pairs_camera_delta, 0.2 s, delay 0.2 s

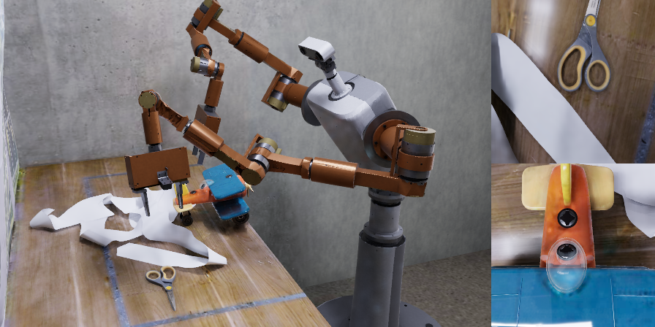R -153 -25 1766, -26 93 26, -26 -32 91, 84. L -213 115 1440, 13 98 12, -86 17 -48, 84. Base. Camera 813, 0 -94 -34

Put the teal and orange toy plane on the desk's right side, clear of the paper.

R: position x=+14 y=+9 z=-3 rotation rx=+0.4 ry=+0.6 rz=-1.1 | L: rotation rx=+0.0 ry=+0.0 rz=-0.1 | base forward=+0 left=+0 turn_left=+0.1
